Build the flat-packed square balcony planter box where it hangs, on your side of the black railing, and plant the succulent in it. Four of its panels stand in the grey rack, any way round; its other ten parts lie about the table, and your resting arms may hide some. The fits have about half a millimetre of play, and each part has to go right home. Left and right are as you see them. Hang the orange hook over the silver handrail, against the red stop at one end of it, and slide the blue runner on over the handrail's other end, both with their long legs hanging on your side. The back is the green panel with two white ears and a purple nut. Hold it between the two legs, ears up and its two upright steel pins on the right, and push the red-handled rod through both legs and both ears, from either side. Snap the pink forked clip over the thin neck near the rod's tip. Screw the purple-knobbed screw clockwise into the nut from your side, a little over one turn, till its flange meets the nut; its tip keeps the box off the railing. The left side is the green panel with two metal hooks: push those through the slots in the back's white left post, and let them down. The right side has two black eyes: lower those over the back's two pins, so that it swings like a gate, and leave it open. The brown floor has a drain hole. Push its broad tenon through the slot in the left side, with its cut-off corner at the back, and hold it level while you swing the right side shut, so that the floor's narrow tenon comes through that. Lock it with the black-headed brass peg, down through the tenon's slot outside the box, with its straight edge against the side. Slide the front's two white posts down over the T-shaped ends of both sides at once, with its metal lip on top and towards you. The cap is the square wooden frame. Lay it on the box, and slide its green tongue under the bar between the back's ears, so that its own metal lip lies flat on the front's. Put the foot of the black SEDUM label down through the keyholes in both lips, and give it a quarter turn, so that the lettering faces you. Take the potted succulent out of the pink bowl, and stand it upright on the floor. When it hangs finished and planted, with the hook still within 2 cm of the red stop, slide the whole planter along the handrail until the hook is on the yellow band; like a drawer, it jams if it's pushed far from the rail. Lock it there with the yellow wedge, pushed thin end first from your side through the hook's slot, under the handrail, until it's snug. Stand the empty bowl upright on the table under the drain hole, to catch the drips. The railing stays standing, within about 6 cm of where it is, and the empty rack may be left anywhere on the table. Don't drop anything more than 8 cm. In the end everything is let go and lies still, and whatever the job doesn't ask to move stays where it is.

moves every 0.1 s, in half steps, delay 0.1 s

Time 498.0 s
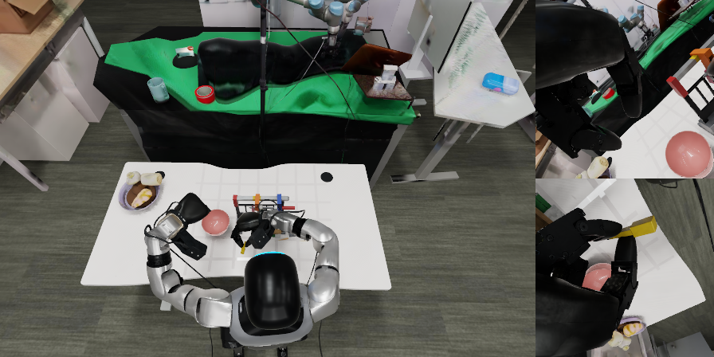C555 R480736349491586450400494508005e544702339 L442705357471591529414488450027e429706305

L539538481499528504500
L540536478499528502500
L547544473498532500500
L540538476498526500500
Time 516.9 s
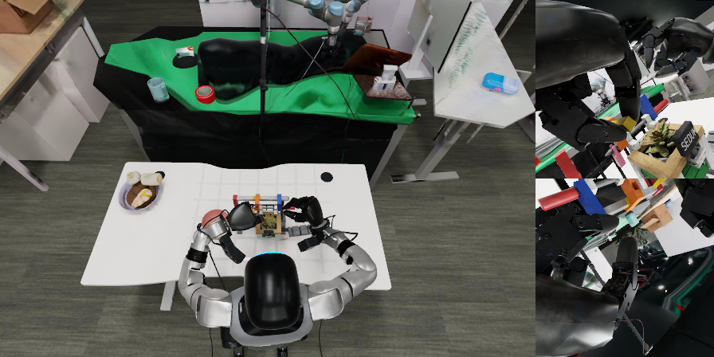C555 R518712370411535530475409534016e573710319 L488722365519586547403524496010e442720312

R500500500500500500505 L502516516508500525494
R500500500500500500505 L501512514506498519494
R500500500500500500505 L499508513506498515494
R500500500500500500505 L499506515505498513494
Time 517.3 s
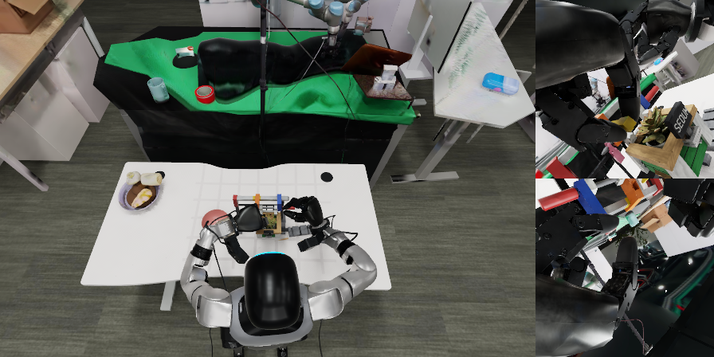C555 R518712370411535530475409534016e573710319 L490727366506586551400507500010e444719314

L501504514505498513494
L499506515505498513494
L496500511504496509494
L494496510503496503494
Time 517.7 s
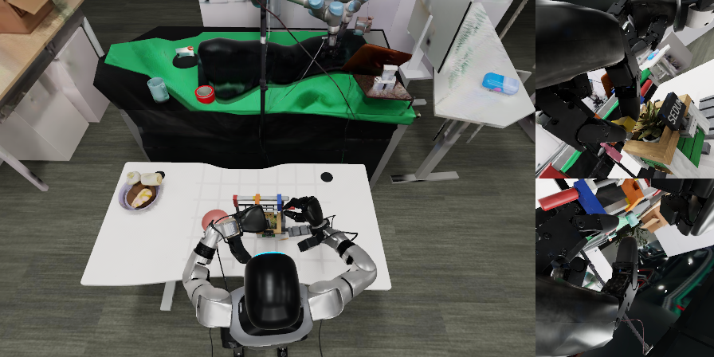C555 R518713370411535530475409534016e573710319 L491729367499585553400498502010e445719316

L494492510
L494488510503496497494
L494488510503496495494
L494488508501496496494
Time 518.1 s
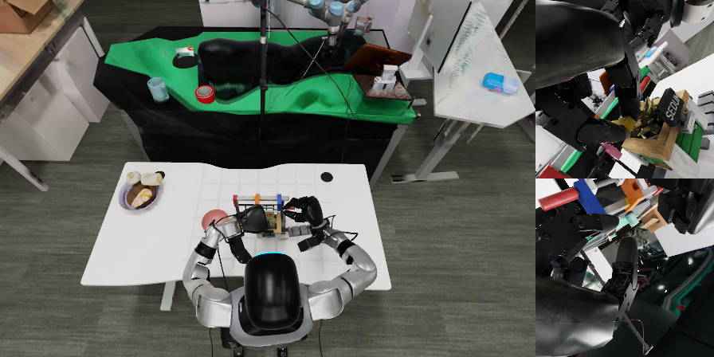C555 R518713370411535530475409534016e573710319 L491729367498585553400496502010e445718316

L494488508501496496494
L495492505
L497496503
hold
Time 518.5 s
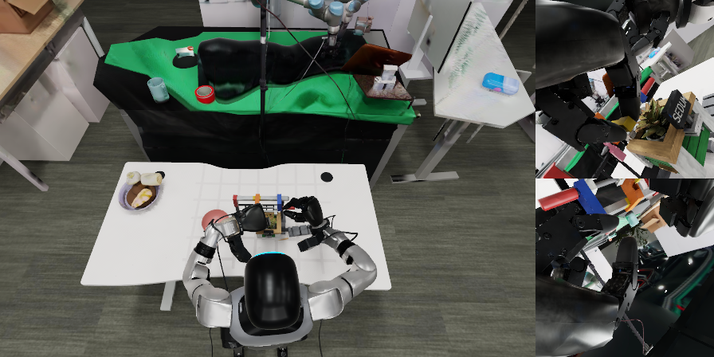C555 R518713370411535530475409534016e573710319 L491728368499584554400498500010e445718316

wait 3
L501500504502498500494
L500500508503496497494
L501500514
L502502516
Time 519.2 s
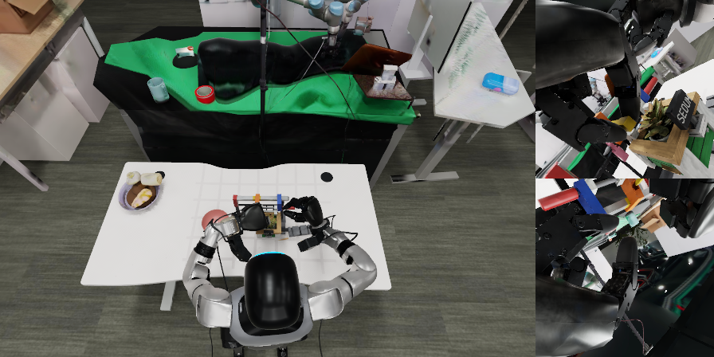C555 R518713370411535530475409534016e573710319 L491727369499584554400499499010e446718316

L500502518
L502502518
L502504518
L503504520
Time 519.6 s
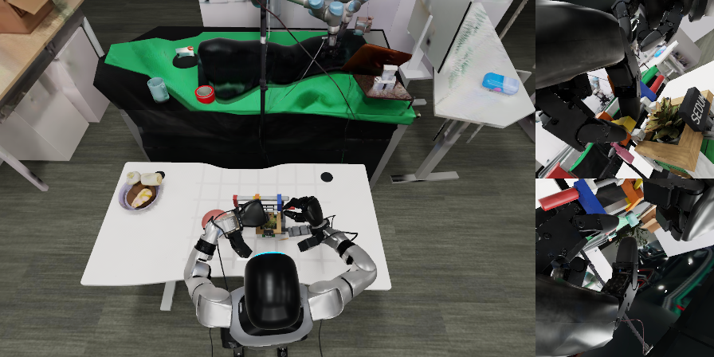C555 R518713370411535530475409534016e573710319 L490727373499584555400500497010e447717318

L503504522
L501504522
L503502520
L500500518
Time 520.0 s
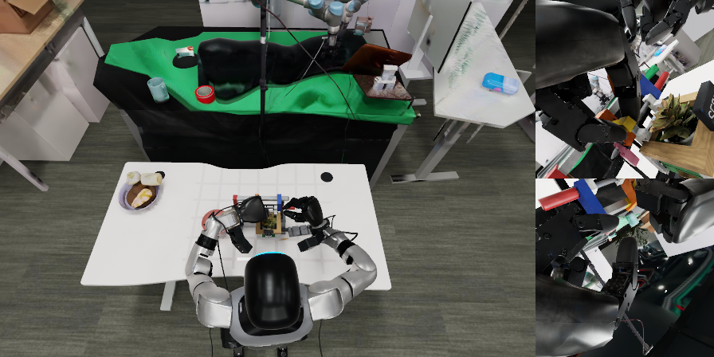C555 R518713370411535530475409534016e573710319 L490727376498584554400500497010e448715321

L500498516502500501494
L499498515
L499496515504498501494
L497494515
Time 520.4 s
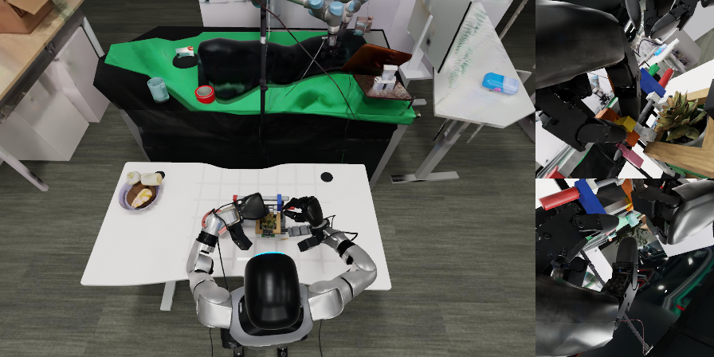C555 R518713370411535530475409534016e573710319 L490727379498584554400500497010e448713322

L499494513
L498494511
L501498506
L504500501502500500494
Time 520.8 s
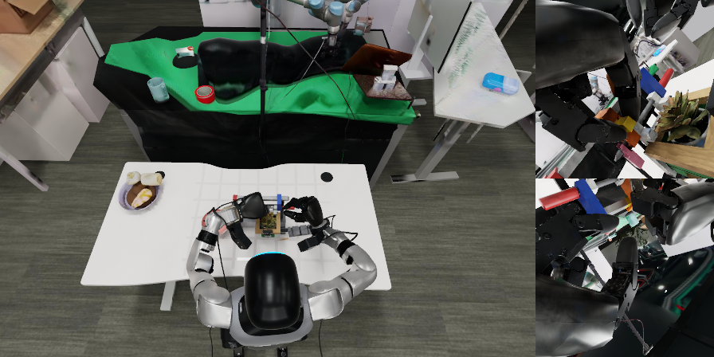C555 R518713370411535530475409534016e573710319 L490727379499584554400499499010e449713323

L506500501
L504500501
L504500501
L504500501
L504500501
L504500501
L504500501
L504500501
L504500501
L504500501
L504500501
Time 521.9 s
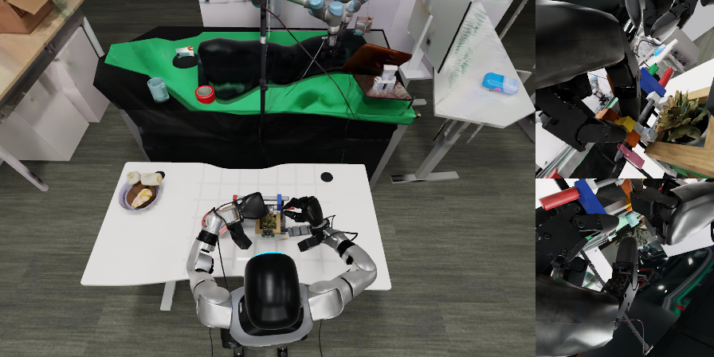C555 R518713370411535530475409534016e573710319 L490727379498584555400499498010e449713323

L504500501
L504500501
L504500501
L504500501500500500523
L504500501500500500523
L504500501500500500515
L500502498500502502511
L500502498500502502508
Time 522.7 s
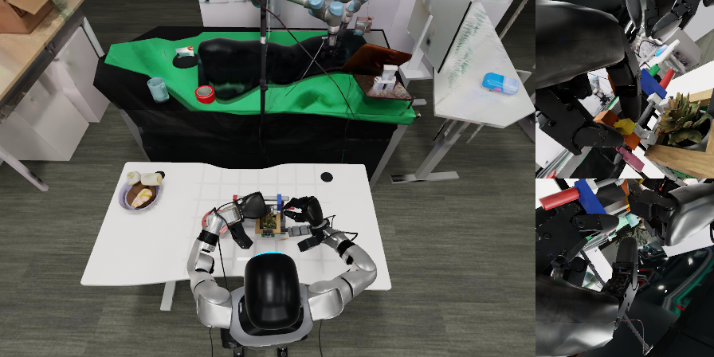C555 R518713370411535530475409534016e573710319 L491727379499584555400500498020e449713323

L500500500500502502506
L500500500498502500505
L498500500500500500505
L500500498500500500505
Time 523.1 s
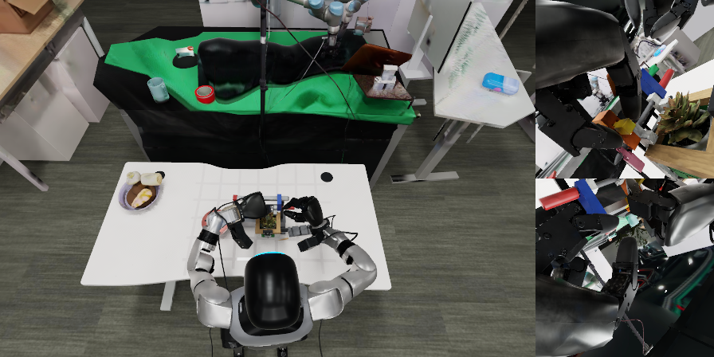C555 R518713370411535530475409534016e573710319 L491727379498584555400499498022e449713323

L498488492
L495480487
L497464476
L499452469
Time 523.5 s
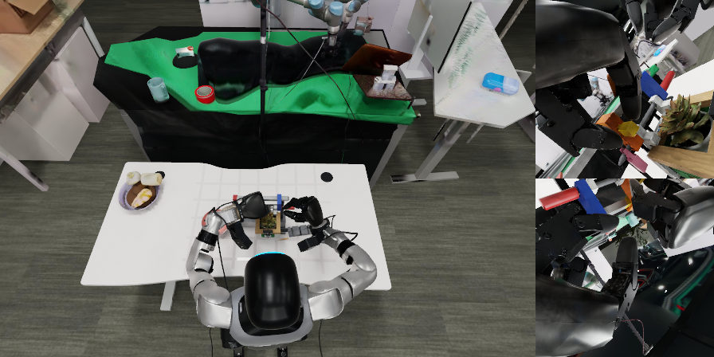C555 R518713370411535530475409534016e573710319 L490725378497583555400498498023e448712323

L500466475
L501484487
L499498496
hold
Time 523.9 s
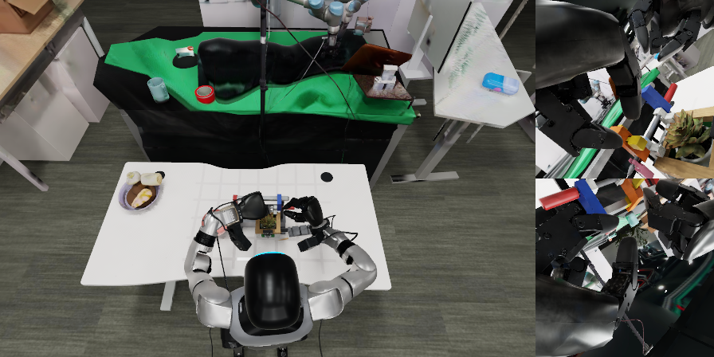C555 R518713370411535530475409534016e573710319 L490720375498583556400499499023e447712322

hold
L470502486502484500492
L443502476506472501492
L450496479510476498495
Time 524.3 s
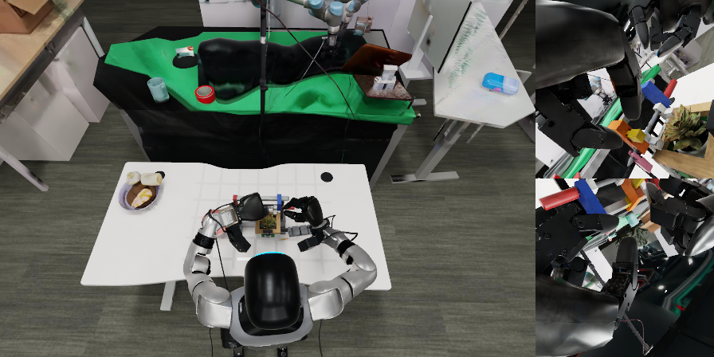C555 R518713370411535530475409534016e573710319 L485721372493583555400497491021e445714319

L451494483512474497500
L440504481512470497500
L447504486510474500500
L448506489512472499500
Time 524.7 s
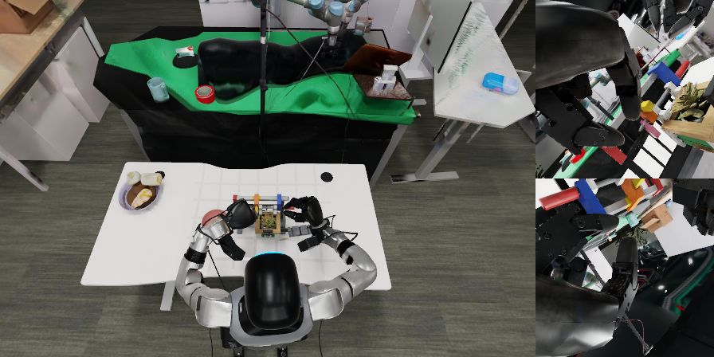C555 R518713370411535530475409534016e573710319 L476722368485580557403500475019e440719309

L440518489512468499500
L449518491510474500500
L450520497513474501500
L446530496513470501500
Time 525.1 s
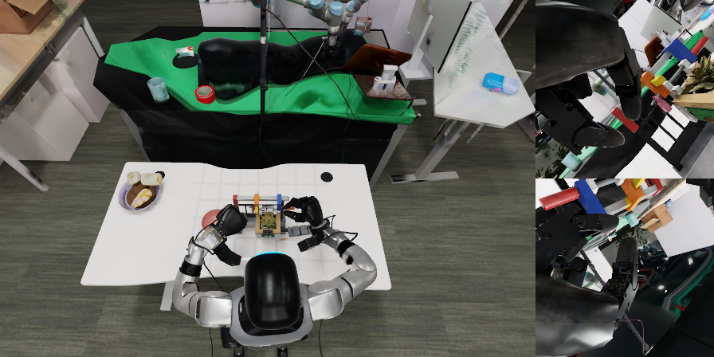C555 R518713370411535530475409534016e573710319 L467726366477578559408502461019e439723301

L452530497509474502500
L455532500511474502500
L449542502513472501500
L451544501509472502500
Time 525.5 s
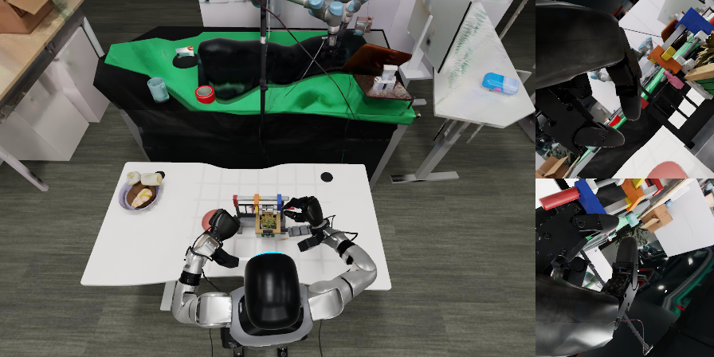C555 R518713370411535530475409534016e573710319 L459733365467575558416505446019e440727294

L452548505509472502500
L454556506509472502500
L454562505507472503500
L458564506507476503500
